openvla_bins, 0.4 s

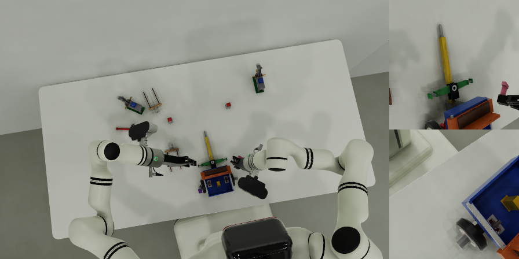R 155 132 1288, -22 18 96, -87 -47 -11, 4. L -17 113 1180, 70 18 69, 72 -20 -67, 25. Camera 1385, -1 -16 -99

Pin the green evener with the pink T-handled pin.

114 125 114 140 102 79 0 128 128 128 128 128 128 108
